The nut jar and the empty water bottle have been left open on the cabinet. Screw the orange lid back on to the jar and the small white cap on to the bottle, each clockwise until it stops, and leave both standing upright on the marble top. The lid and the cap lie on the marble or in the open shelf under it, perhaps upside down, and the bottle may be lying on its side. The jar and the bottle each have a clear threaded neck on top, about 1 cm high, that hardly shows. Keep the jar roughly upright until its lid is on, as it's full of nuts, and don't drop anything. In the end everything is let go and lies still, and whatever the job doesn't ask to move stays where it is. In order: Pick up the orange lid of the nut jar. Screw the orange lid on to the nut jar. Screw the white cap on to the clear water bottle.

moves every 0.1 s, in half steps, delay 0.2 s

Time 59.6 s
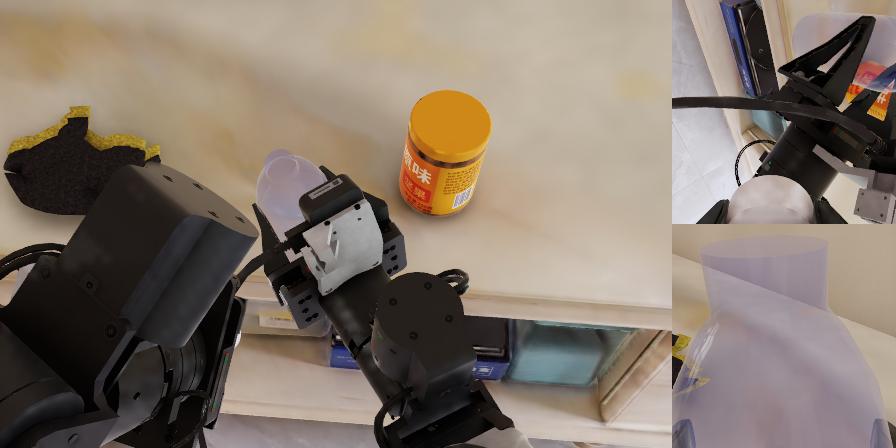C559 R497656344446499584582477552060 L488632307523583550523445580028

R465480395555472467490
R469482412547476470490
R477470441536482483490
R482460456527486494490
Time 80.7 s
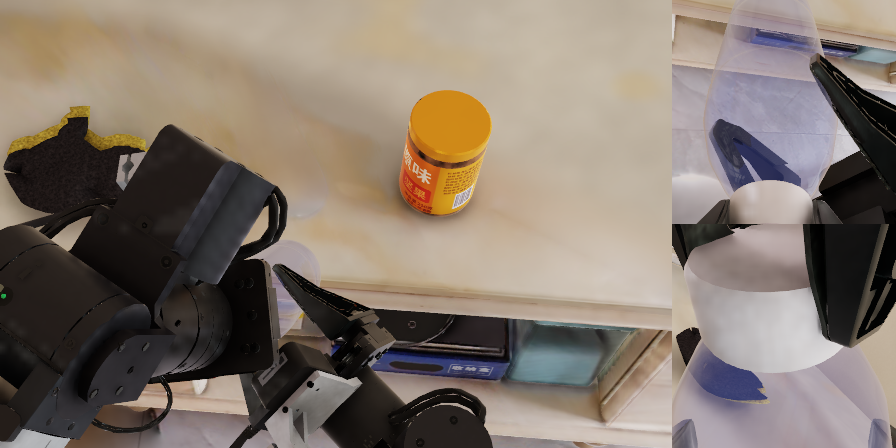C559 R491655324430487571563443552059 L490644314523588541597474501028

L494502499501506504490
L496502501
L496502501
L496502501
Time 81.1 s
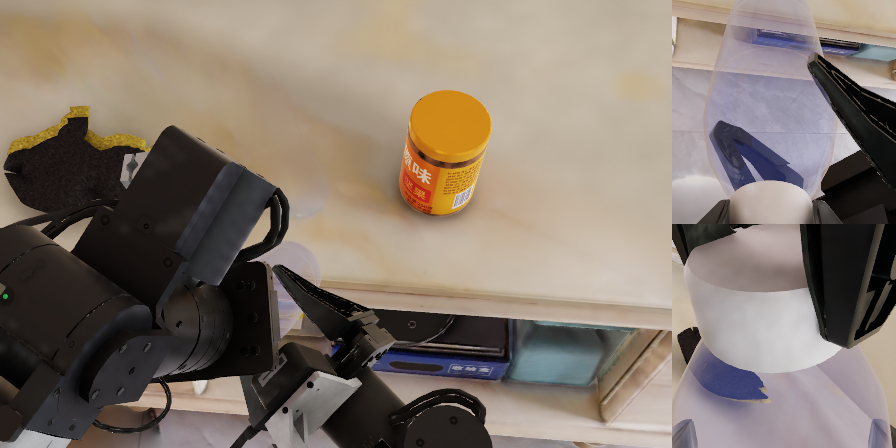C559 R491655324430487571563443552059 L490645314523588541597475499028

L496502501
L497502499
L496502501
L496502501
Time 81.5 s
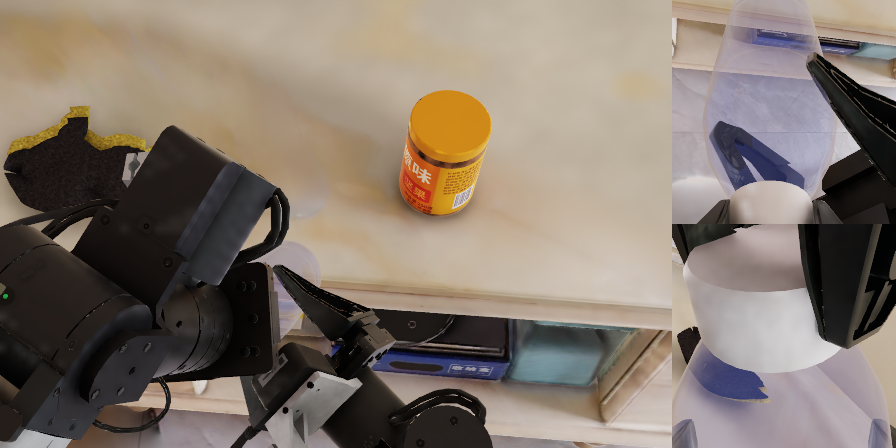C559 R491655324430487571563443552059 L490645314523588541597475498028

L496502501502512511490
L496502501506522520490
L496502501506520520490
R498494501 L493498500506516515490
R497494499 L493498500505512511490
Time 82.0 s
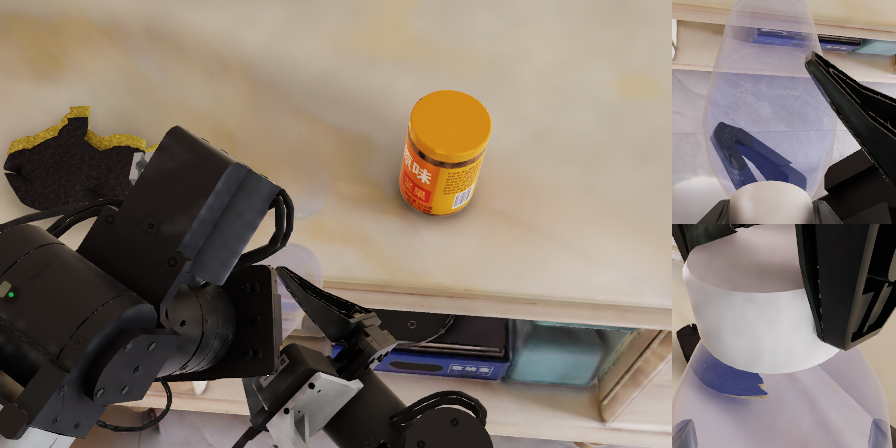C559 R492656324431487571564443552059 L491645314522589541597478494028

R497494499 L493498500504510509490
R497494499 L492498498504508509490
R497494499 L492498498504508509490
R497494499 L492498498504508509490
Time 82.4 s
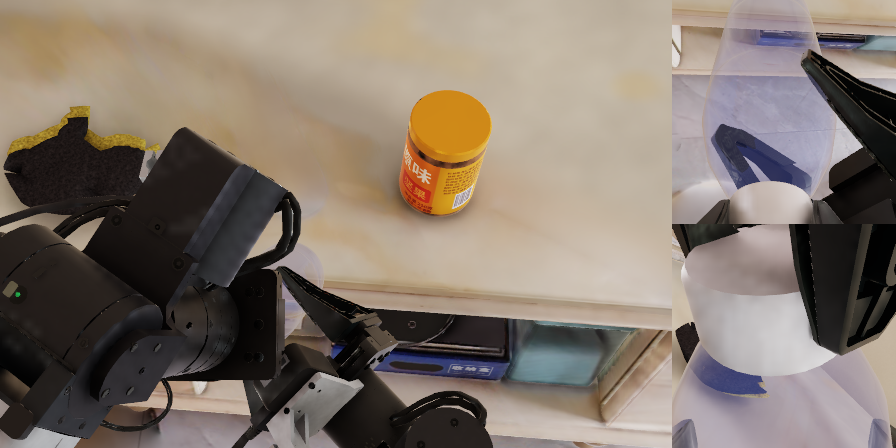C559 R492656324431487571564443551059 L491645314522589541598480491028

R497494499 L492498498503508508490
R497494499 L492498498503506508490
R497494499 L492498498503506508490
R497494499 L492498498503506508490
